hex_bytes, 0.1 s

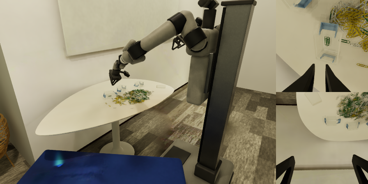R 286 180 1329, -45 82 34, -59 1 -81, 90. L -189 425 1214, -30 92 25, 38 36 -85, 16. Camera 540, 0 38 93, 100 0 0

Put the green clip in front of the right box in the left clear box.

80080080080080080000E800800800800800800D06
